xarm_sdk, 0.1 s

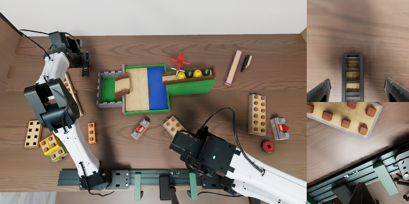R 81 -98 145, 0 0 -100, -48 -88 0, 0. L 553 405 70, 50 1 -87, 4 -100 1, 57. Camera 60 37 806, 34 2 -94, 0 -100 -2
right.set_servo_cartesian([80.6, -97.5, 145.0, 180.0, 0.2, -28.7])
right.set_gripper_position(0)
left.set_servo_cartesian([553.0, 405.3, 69.8, 179.2, -29.9, 2.8])
left.set_gripper_position(535)

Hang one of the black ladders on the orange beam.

right.set_servo_cartesian([80.5, -97.3, 144.8, 180.0, 0.1, -28.6])
left.set_servo_cartesian([553.2, 410.4, 59.2, 179.9, -29.7, 2.1])
left.set_gripper_position(536)
